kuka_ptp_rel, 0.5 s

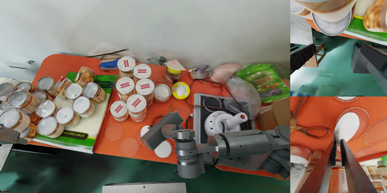R joints 149 -81 2 86 42 -80 56, 455 -41 69, 28 25 -93, -65 76 1, 8. L joints 57 73 -87 -107 -14 142 -22, 405 537 119, -2 0 -100, 1 -100 0, 96. Camera 289 2 781, 42 -3 -91, -4 -100 1

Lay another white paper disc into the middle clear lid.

R: PTP_REL {A1 -2.05, A2 -0.15, A3 -1.57, A4 -2.57, A5 -1.84, A6 3.27, A7 -0.10}
R: GRIP(3.7)
